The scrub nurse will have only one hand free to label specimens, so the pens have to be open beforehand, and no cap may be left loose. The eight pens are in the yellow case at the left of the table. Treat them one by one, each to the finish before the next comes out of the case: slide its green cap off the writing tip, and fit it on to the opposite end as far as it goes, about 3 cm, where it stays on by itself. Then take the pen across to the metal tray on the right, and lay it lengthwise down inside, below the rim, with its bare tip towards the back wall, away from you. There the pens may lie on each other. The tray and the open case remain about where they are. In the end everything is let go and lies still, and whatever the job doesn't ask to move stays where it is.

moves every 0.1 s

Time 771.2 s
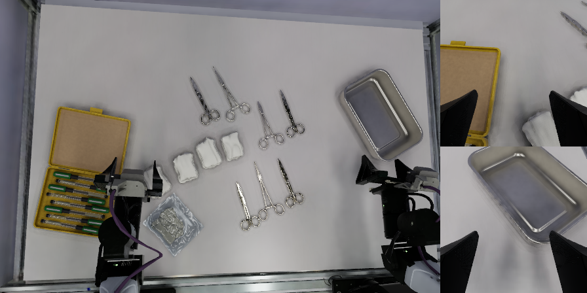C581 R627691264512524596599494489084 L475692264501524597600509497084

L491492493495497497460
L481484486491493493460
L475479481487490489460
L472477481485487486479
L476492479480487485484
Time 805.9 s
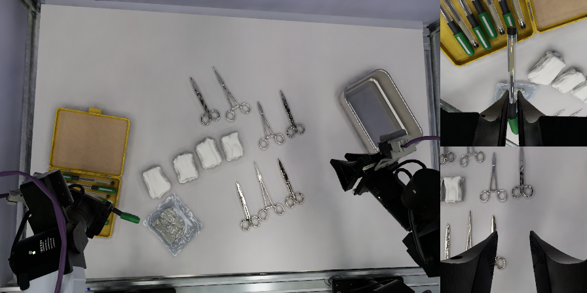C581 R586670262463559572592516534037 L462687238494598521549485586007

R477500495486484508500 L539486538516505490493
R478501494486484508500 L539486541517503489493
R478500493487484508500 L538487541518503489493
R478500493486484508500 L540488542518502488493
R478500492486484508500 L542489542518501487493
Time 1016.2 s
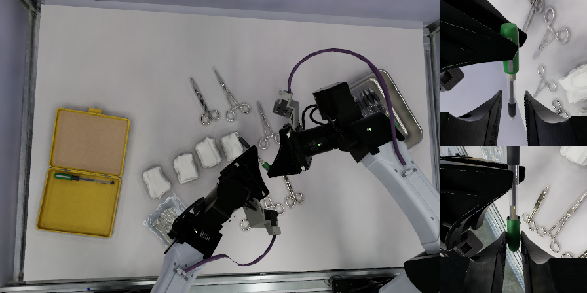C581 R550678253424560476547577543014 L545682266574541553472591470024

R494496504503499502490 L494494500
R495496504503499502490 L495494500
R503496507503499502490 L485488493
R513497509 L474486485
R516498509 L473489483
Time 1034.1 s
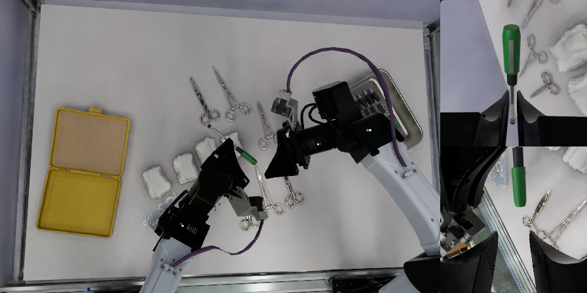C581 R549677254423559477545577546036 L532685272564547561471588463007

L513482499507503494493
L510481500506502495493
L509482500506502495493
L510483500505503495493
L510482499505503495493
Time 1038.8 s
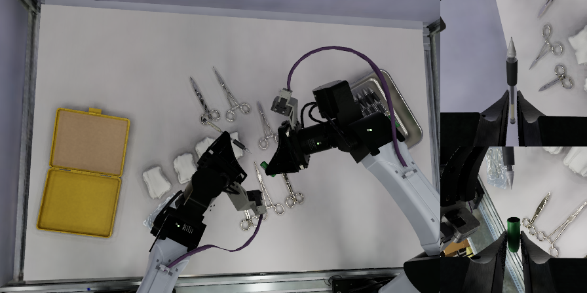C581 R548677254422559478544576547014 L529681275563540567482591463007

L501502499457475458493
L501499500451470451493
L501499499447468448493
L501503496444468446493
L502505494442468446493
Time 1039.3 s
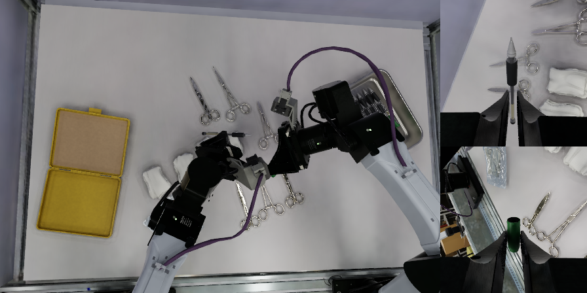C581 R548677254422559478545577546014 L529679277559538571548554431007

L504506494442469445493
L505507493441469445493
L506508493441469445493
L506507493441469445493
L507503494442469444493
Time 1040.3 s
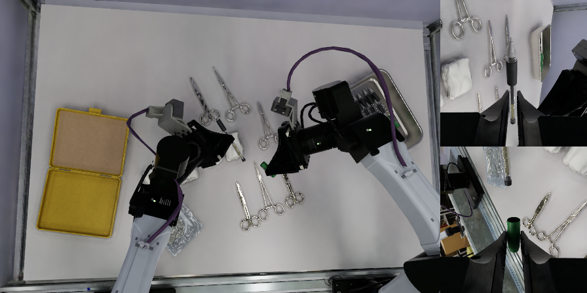C581 R548677254422559478545577546014 L529679277558547566547414520007

L508503496478480478493
L507501498491488491493
L508498499500490499493
L508498499504490503493
L505498498505491504493
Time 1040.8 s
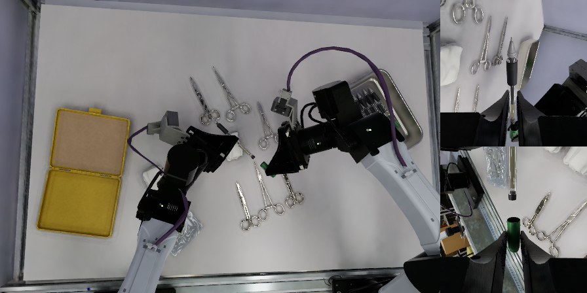C581 R548677254422559478545577546014 L531681276553549569532413537007

L502496499504494503493
L498494501504496502493
L496495501503498501493
L498495499
L499495498
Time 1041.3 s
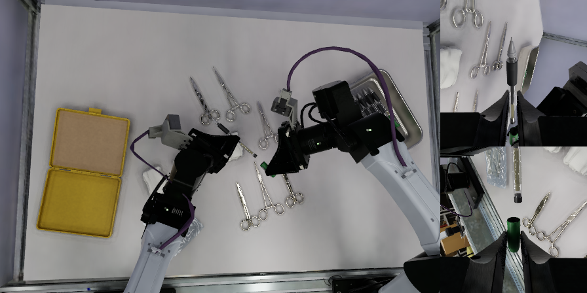C581 R548677254422559478545577546014 L532681277548549573532413537007

L500496498
L500498498
hold
L500502498
hold
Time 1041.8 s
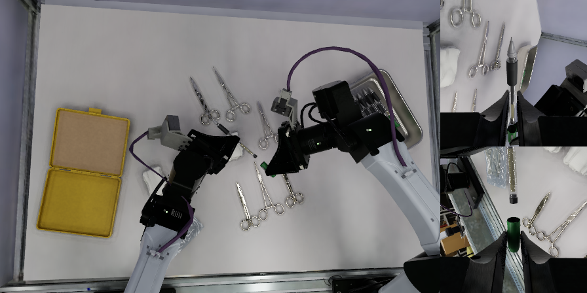C581 R548677254422559478545577546014 L532680276548548574532412536007

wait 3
L502500498
L504500495500502501493
L506500494
L505500495
L502502497
L500503498
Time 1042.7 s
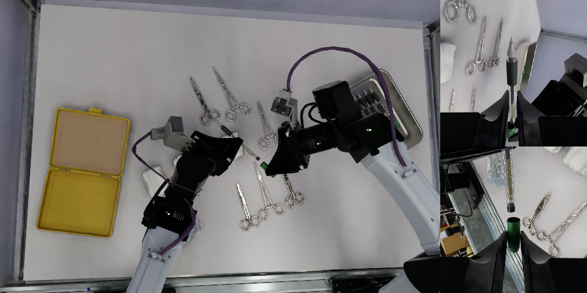C581 R548677254422559478545577546014 L533679275549547573533412535007

L499504499
L499504499
L499504499
L499503499
L499503499
L500503499
L500502499
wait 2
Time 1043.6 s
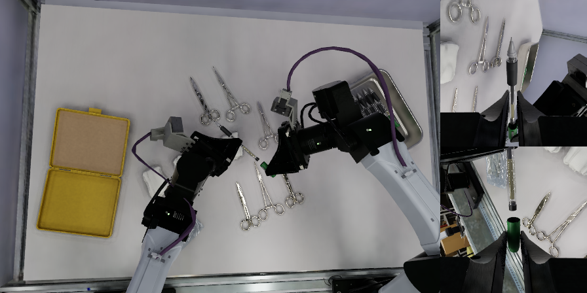C581 R548677254422559478545577546014 L533679275549548573534413535007

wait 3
L506500496500502499493
L512500492500504499493
L515500490500505499493
L516499490501505499493
R498499502501500501490 L519499485499507498493
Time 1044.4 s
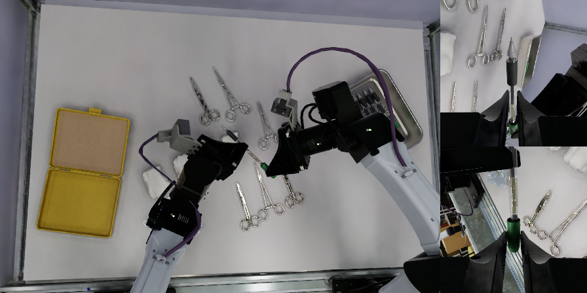C581 R549677253423559477545577545014 L537680272551549571535413534007

R496498506503500502490 L523499480498509497493
R493496509505500504490 L528499472496512495493
R492494513506500506490 L531499467495514494493
R491494514507500506490 L526499470495513494493
R491494515508500507490 L523498471495513494493
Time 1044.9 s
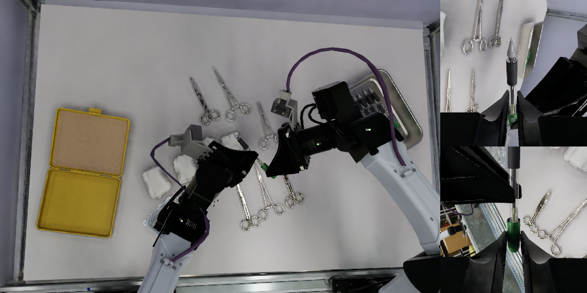C581 R549678253423559476545577545014 L543680267556549567536413533007

R489493517509500507490 L525498468495515494493
R488492519510500508490 L528497465495516494493
R488492519510500508490 L528497465495517494493
R487492521511500508490 L530496463494518494493
R487491523512500509490 L532496461494519494493
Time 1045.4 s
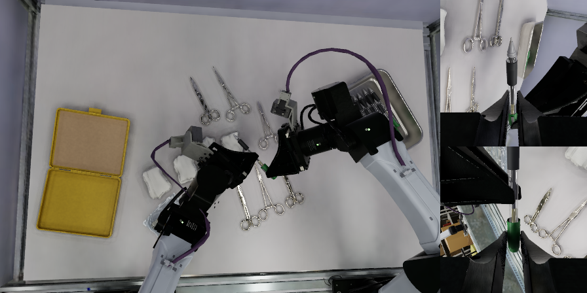C581 R549678253423559476545578544014 L543680267555549567536413534007

R486491524512500509490 L533496458493520493493
R486490525513501510490 L535496456493522493493
R485489526514500510490 L536495454493523492493
R484489527515500511490 L538494452493524492493
R483488528515500511490 L538494452493524492493
R483488528515500511490 L538494452493524492493
R483488528515500511490 L538494452493524492493
R483488528516500511490 L537494453493524492493
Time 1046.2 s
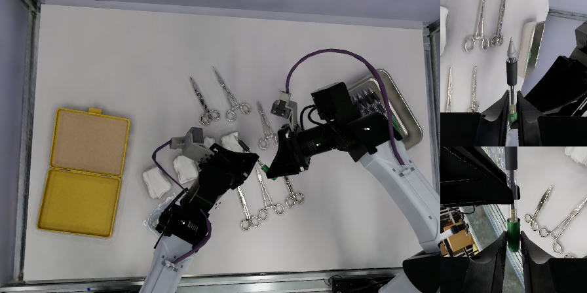C581 R549678252423559475546578542014 L543681266555550567537413534007

R483488528516500511490 L537493453493524492493
R483487529516500512490 L537493453493524492493
R483487529516500512490 L537493453493524492493
R483487528516500512490 L537493453493524492493
R483488528516500512490 L537493453493524492493
R486489523514500509490 L528494465495518493493
R489490519512500507490 L517494477497511494493
R490491518511500506490 L514494481497509495493
R494492513509500504490 L505495493499503496493
R497494509507500501490 L497496505500497497493
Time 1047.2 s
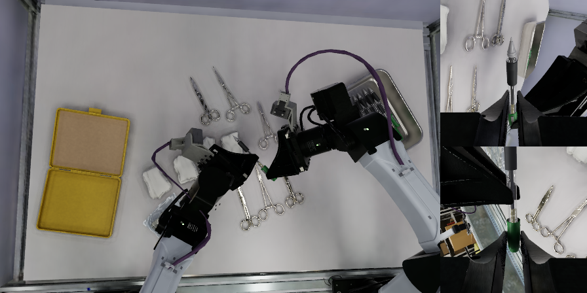C581 R549678252423558474546579541014 L543681266555550567537413534007

R499495507506500501490 L494497509501495498493
R499495507506500501490 L495497508500496498519
R499495507506500501490 L496497507500497497519
R499495506506500500490 L497496505500497497517
R499495506505500500490 L498496505500498497500
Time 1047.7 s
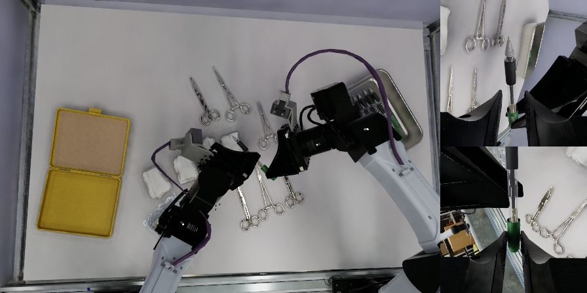C581 R549678252423558475546578542014 L543681266554550568536413534024

R499495506505500500490 L498496504500498497500
R499495506505500500490 L498496505500498497500
R499495506505500501490 L499496504500498497500
R513494510506501499490 L491491497501498498515
R527494514506501498490 L483486489501499499515
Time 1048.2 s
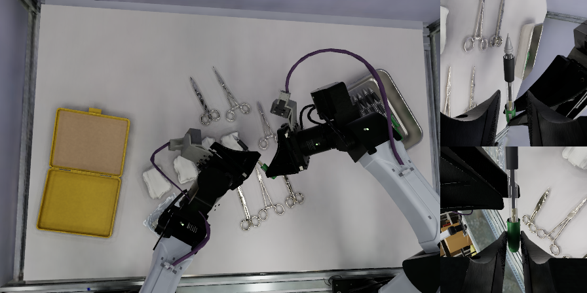C581 R549679254423560476546577545014 L542680266554549568534413535033

R537494515506502497490 L477483483501499499511
R547493516506504494490 L474479484
R550496511505505491490 L472484486
R548495506506504489490 L472492487496502503500
R547492504507504488490 L472497493495503504500
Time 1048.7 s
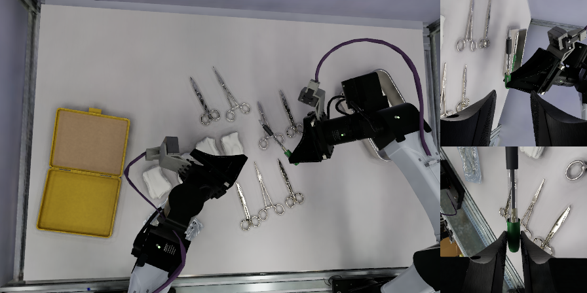C581 R563680261426566485553570547014 L532669263553543574529410532039

R549490503508504488490 L473499498494505505500
R549492502507505488490 L475498503495505504500
R551496501507505487490 L486497503496506503500
R552499499506505486490 L498494500499506502500
R550501498506505485490 L505496496500507502500
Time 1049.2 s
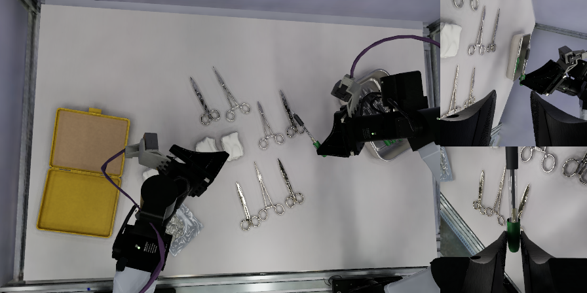C581 R582679267436577500566555551014 L522668264552547572530412536039

R550500498506505485490 L505498497500506502500
R551499498507505485490 L504497498500505502500
R550499499507505486490 L504497499500504502500
R552500500508504485490 L503497500500503502500
R552500500508504485490 L502499500
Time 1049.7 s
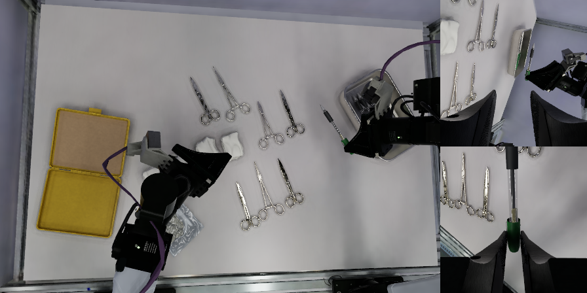C581 R598679269448585511576540551014 L523667264554547570532412535039

R550501502509504485490 L501502500
R550501503509503485490 L501504499
R551502504510503485490 L501503500
R550502505510503485490 L501502501
R551504505510502485490
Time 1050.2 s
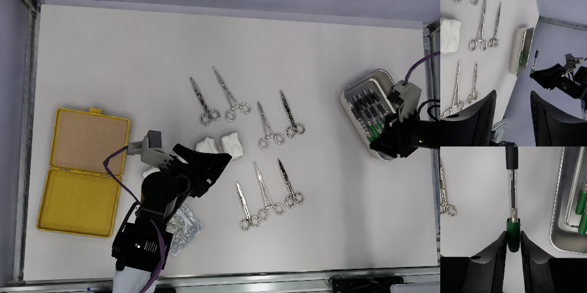C581 R617681271464590523584521550014 L524668263554549569534413535039

R550504506510502486490
R546505506509501487490
R536503504507501489490 L499498501
R528505503506500492490 L499498501
R522507503505500494490
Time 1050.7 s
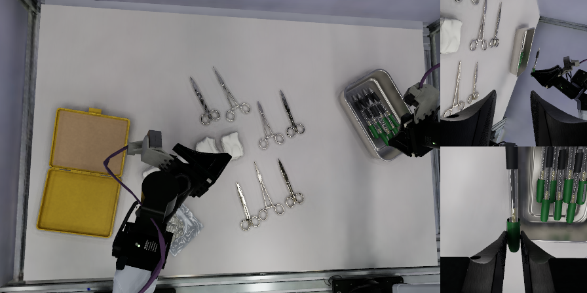C581 R631685274475592531586507550014 L524668264554549569534413536039

R519508501504500496490
R518508501503501496490
R515506501502501497490
R513506501502501497490
R512507500
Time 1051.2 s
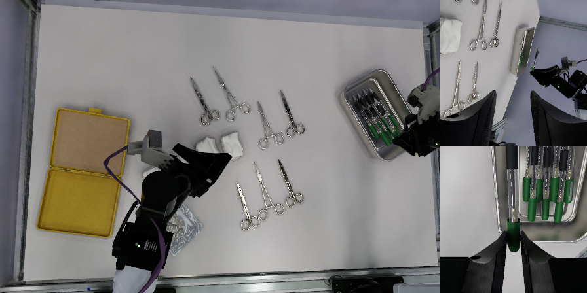C581 R636687275478591534586502551014 L524668264554549569534413536039

R511509499
R511510498
R510510498
R507510497
R505509497
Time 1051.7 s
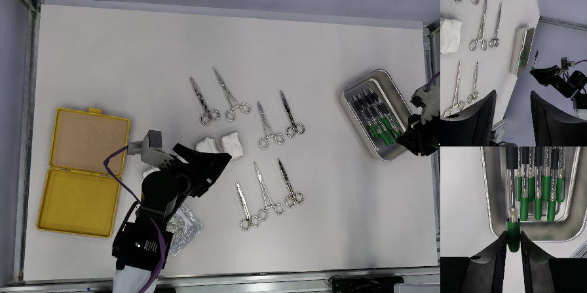C581 R638688276479591536586500551014 L524668264554549569534413536039

R503509496
R502509496
R502509496
R502508497
R502505498
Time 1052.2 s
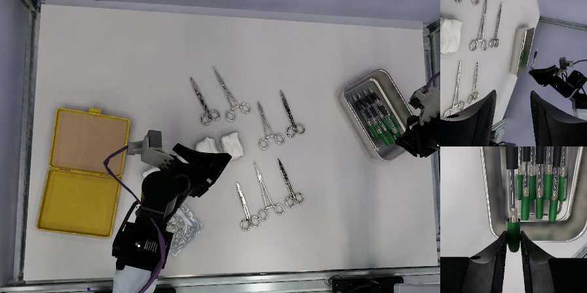C581 R638689275479591535586501550014 L524668264554549569534413536039

R502503499
R501503499
R500503499
R500502500
hold
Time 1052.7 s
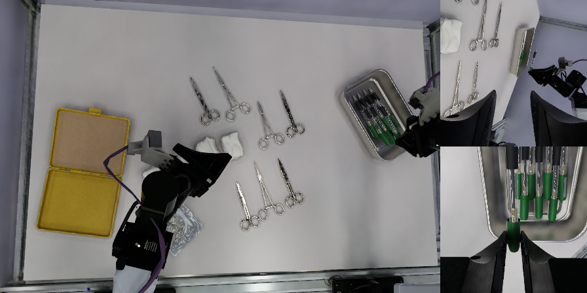C581 R639690275479592534587501550014 L524668264554549569534413536039

hold
hold
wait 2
R500514500
R501529501
R501541500
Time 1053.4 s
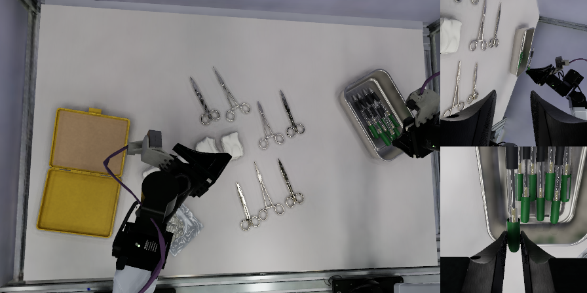C581 R639694274479592534587502550014 L524668264554549569534413535039

R501545502
R502536506
R502527509504499499490
R502516509505499499490
R502510508504500499490
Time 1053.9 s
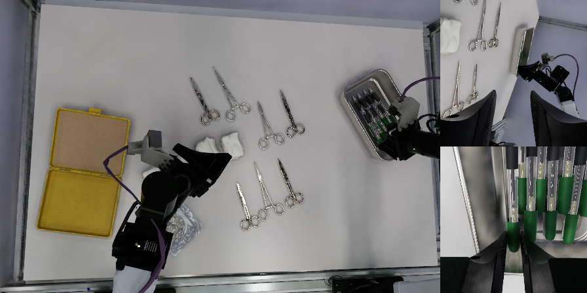C581 R639708273479592533587502550014 L524667264554549569533413535039

R501505506503500499514
R501502505502500499507
R500501502501500500506
hold
hold
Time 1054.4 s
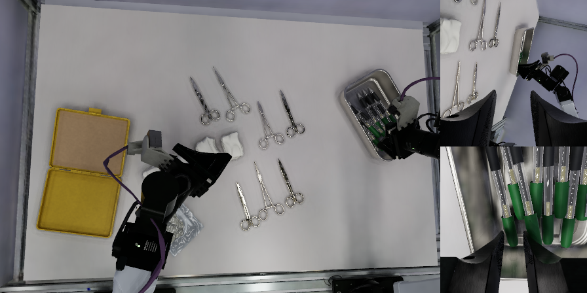C581 R639708275479592535587501550021 L524667264554548569533413535039

hold
hold
R499481499
R499461499
R499442499
R500424502
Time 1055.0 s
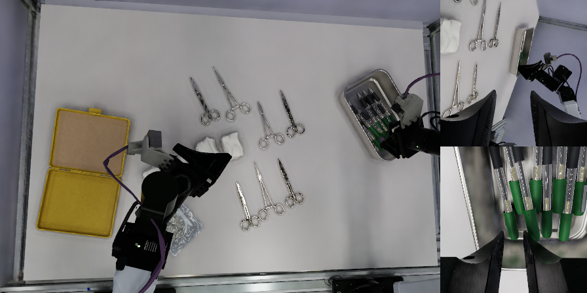C581 R639702275479592533587502550021 L524667264554548569533413535039

R499416500503499499513
R498414495501499500513
R497438490500500500510
R496461487
R495482484497500501500
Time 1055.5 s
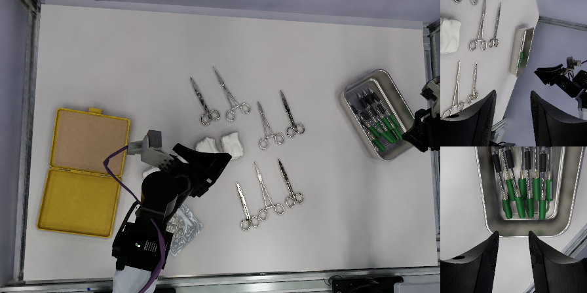C581 R640682278480591536587500550034 L524667264554548569533413535039

R496488487497499501500
R498487492
R498486494
R499486497
R500486500503500499500
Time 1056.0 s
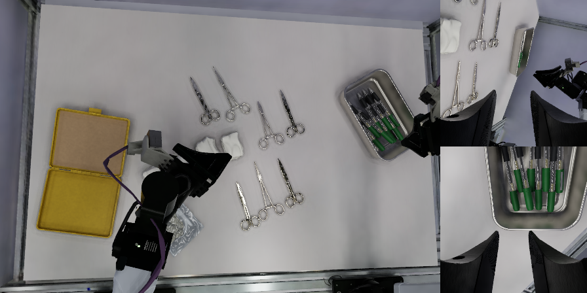C581 R639681274479592532587503550034 L524667264554548569533413535039

R500488502503500499500
R500493503
R500499502
R500503501
R500504500
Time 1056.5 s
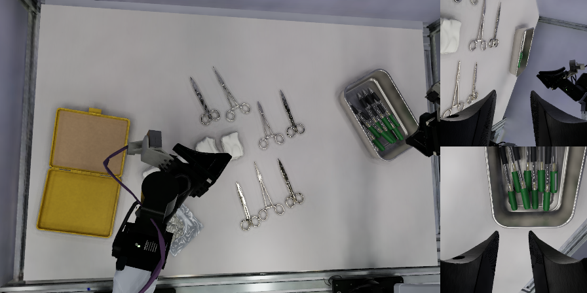C581 R639678275479591535587500550034 L524667264554548569533413535039

R500504500
R500504500
R500504500
R500504500
R500503500
R500503500
R500503500
R500503500
R500503500
R500503500
R500503500
R500503500
R500503500
R500503500
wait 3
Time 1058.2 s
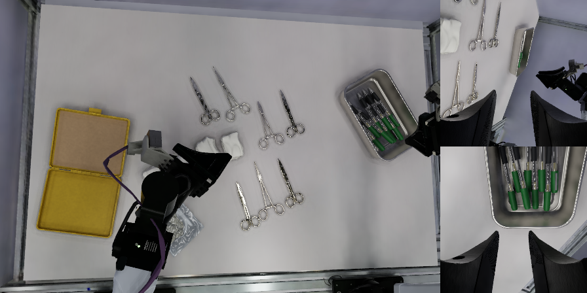C581 R639678275480592534587501550034 L524667264554548569533413535039

hold
hold
hold
hold
hold
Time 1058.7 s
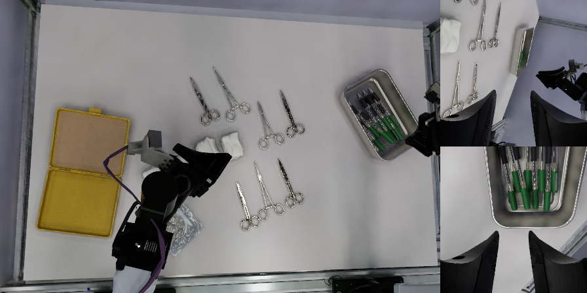C581 R639678275480592534587501550034 L524667264554548569533413535039

done
